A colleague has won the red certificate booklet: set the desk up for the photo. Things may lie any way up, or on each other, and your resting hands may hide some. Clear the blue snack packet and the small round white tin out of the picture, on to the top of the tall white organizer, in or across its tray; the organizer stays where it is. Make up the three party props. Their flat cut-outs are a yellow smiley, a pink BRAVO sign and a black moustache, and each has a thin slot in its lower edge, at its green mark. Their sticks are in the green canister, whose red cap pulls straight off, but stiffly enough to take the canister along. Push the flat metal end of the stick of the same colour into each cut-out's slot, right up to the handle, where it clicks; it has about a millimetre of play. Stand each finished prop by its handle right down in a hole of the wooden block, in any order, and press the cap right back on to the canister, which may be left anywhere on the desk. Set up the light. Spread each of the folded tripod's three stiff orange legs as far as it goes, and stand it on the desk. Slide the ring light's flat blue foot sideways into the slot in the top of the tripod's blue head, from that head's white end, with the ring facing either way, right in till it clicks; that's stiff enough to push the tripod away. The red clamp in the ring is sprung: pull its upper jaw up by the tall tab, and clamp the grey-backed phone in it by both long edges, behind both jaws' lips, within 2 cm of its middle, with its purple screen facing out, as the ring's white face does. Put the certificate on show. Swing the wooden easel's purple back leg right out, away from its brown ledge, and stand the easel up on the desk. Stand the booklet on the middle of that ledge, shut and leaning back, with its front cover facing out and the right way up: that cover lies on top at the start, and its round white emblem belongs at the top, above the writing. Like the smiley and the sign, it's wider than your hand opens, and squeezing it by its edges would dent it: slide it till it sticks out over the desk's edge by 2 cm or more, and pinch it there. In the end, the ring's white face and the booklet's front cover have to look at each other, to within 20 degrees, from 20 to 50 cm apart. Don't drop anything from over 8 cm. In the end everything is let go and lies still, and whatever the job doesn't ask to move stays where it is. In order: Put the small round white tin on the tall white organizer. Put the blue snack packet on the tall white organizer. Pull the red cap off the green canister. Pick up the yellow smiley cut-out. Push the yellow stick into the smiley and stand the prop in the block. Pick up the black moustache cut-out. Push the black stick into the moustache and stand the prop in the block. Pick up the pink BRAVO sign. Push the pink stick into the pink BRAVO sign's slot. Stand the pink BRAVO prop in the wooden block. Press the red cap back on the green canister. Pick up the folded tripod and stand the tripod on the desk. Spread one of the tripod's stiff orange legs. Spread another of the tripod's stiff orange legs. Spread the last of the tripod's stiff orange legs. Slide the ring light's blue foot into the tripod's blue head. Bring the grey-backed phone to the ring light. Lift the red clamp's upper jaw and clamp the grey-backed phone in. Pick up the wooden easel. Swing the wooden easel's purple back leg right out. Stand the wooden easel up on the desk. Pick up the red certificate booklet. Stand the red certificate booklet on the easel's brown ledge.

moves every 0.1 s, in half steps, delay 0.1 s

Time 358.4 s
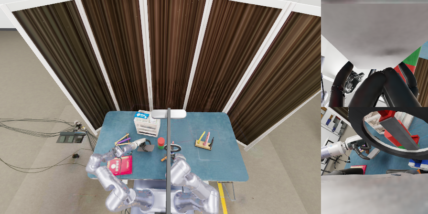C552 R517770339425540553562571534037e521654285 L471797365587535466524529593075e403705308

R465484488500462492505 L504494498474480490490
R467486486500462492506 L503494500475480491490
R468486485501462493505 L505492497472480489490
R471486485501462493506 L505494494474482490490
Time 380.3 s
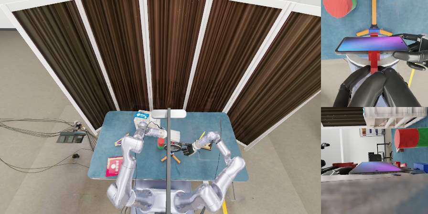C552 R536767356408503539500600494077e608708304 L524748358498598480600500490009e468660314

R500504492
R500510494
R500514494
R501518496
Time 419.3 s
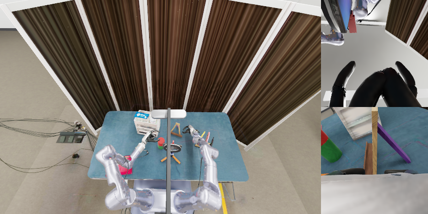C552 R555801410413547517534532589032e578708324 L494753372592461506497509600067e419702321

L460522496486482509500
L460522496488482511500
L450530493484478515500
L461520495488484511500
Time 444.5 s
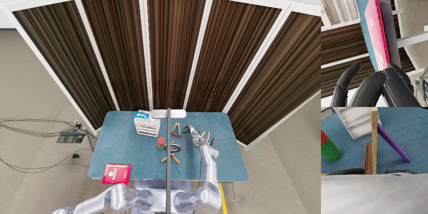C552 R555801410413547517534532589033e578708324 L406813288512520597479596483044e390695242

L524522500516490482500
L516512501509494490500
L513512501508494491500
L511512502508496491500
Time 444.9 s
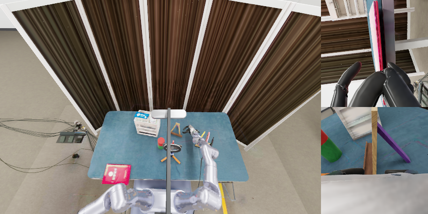C552 R555801410413547517534532589033e578708324 L409817288508510599490599491044e393704235

L513512501508494491500
L514510502508496491500
L513512501508494491500
L513512501508494491500
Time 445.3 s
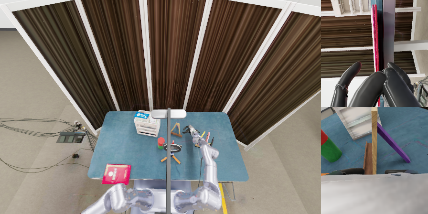C552 R555801410413547517534532589033e578708324 L411819289505504600495600497044e395710234

L510508501505496491500
L506502500
hold
L504500498
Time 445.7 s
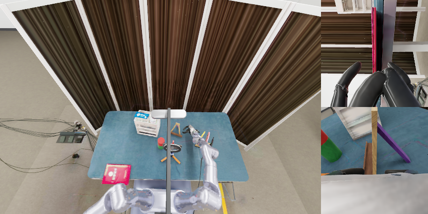C552 R555801410413547517534532589033e578708324 L412820289503500600499600500044e397713233

hold
hold
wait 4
L501500517
L500500533
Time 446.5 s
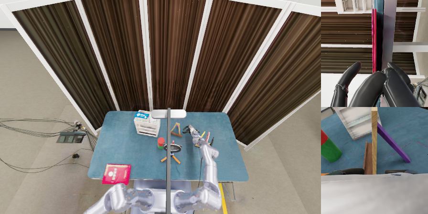C552 R555801410413547517534532589033e578708324 L412820289503501600500600499044e397714233

L502498537
L500498530
L500498524
L498498520
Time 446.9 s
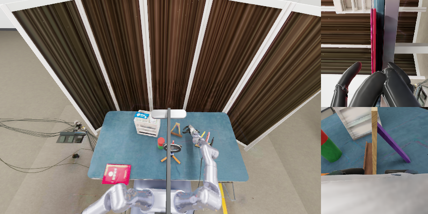C552 R555801410413547517534532589034e578708324 L413820295503501600500600499043e395714236

L498498517
L498498511
L499498513
L498500514
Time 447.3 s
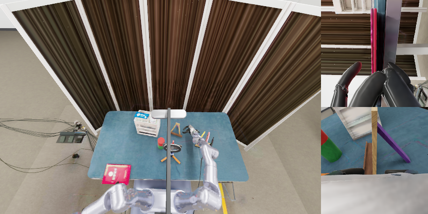C552 R555801410413547517534532589034e578708324 L413820298503501600500600499043e394714238

L498498517
L498498511
L497498506501500501460
L497498503500500503460
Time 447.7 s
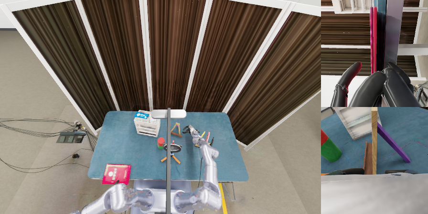C552 R555801410413547517534532589034e578708324 L413820300503500600500600500027e394714239

L499500501499500501493
hold
hold
hold
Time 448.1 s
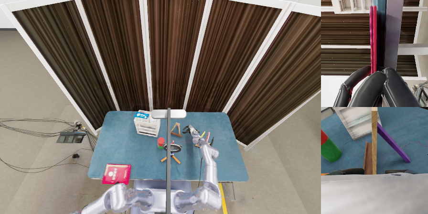C552 R555801410413547517534532589034e578708324 L413820300503501600499600499006e394713239

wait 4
L499486501
L500474500
L500452500
L499438501
L497428500
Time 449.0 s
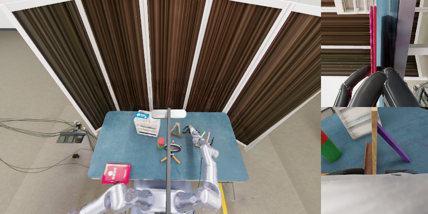C552 R555801410413547517534532589034e578708324 L413814300503501600499600499006e392708238

L496426499
L496454499
L496484499
hold
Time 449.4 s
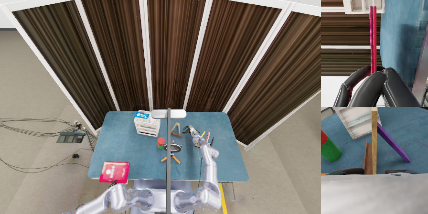C552 R555801410413547517534532589034e578707324 L412803300503501600499600499006e391697238

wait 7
R491474489493498502500 L509488502501510501498
R481446480487498502500 L519476503501520501498
R476430481487498502500 L521472503500526503498
R484456488493498502500 L513482501499518501498
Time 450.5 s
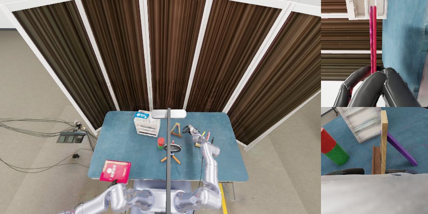C552 R553794407412547513533537587034e577699324 L415800300511500599498600500006e391694239

R484458485493498502500 L513482501499516501498
R479448473487498502500 L518476500500522503498
R475432477487496502500 L521472503500526503498
R485458487492498500500 L511482502500516503498
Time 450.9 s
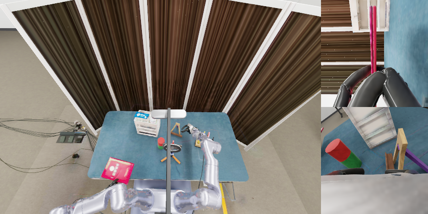C552 R549784403412546508531544584034e574687324 L418795301525501597497600500006e389689245

R481462483490498502500 L514482502500516503498
R474452472485498502500 L518476500497522503498
R470438473486498504500 L521472503499526504498
R482460481490498502500 L511482502500518503498
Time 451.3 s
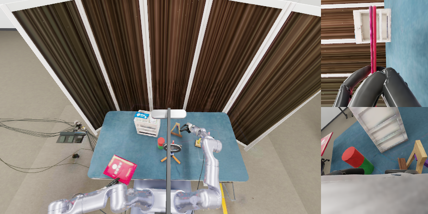C552 R544774398411545503529551581034e572678322 L421790301538502592495600500006e388683250

R480464477490498502500 L513482501499516501498
R474452472485498502500 L516476501499522501498
R466440472483496504500 L520472505500526503498
R479462481490496502500 L513482504500516503498
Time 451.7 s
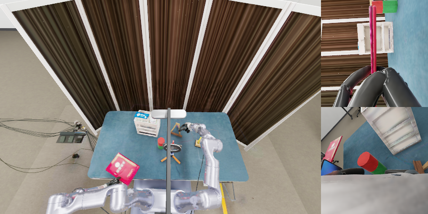C552 R540765393410544498527559576034e569670319 L425786302551502586494600501006e389678256

R478466477490498502500 L513482501500516503498
R470456468485498502500 L517476499499522504498
R463444467483496504500 L521470503500526503498
R478466477490498502500 L513482504500516503498
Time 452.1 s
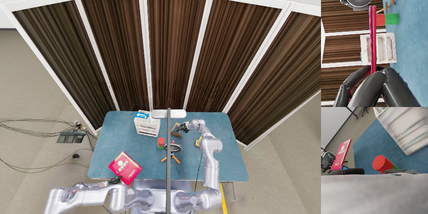C552 R534756388409542492524567570034e567666317 L428781302562503578493600502006e390673261

R477470474490498502500 L511482502500516503498
R468462463483498504500 L516476501499522504498
R461450462480496504500 L520472502500526503498
R473468473487496502500 L513482501500516503498
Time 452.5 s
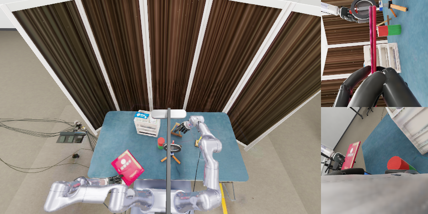C552 R529748382409539487522574563034e564663316 L431776303572504569491600503006e392668266

R471476469489498503500 L511482502499516501498
R464468459483498504500 L517476502500522503498
R457458456480496504500 L520472505502526504498
R472476472487496502500 L511482502500516503498
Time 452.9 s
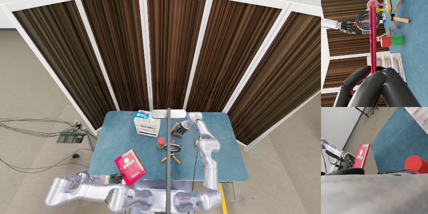C552 R522741375408535481519581555034e562663315 L435772303581505559490599504006e394664270

R471482466486496504500 L511482502500516503498
R462476455482498505500 L514476502499522504498
R452472449481496507500 L520470505499526504498
R470482468489496503500 L513482504500516503498
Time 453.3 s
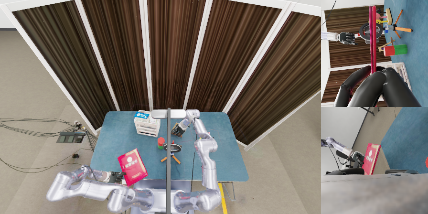C552 R515736367408530476516587546034e559663316 L438767304588507547489599505006e397660273

R470490465488496505500 L513482501501516501498
R461490454482496505500 L517476502500522503498
R450486445478496507500 L522470506500526503498
R468490466488496505500 L513482504500518503498
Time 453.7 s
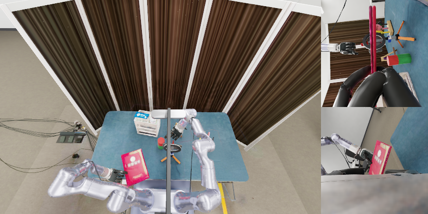C552 R508733358407523471512593536034e556664316 L442762304593508534489599506006e400657276

R470502465489496506500 L510482504500516503498
R461508454485496508500 L514476505502522504498
R452508443482494508500 L520470507502526504498
R471506466489496503500 L510482507501516501498
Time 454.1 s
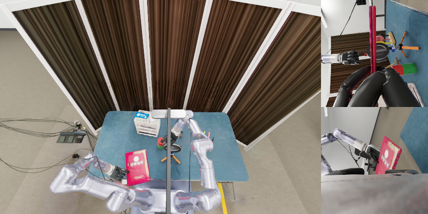C552 R500734350407515466506596527034e555665317 L445758304597510521488599507006e402654278

R474518469490494505500 L502494504
R467530459488494508500 L497502503
R459536450485492511500
R474520472490496508500e505516510
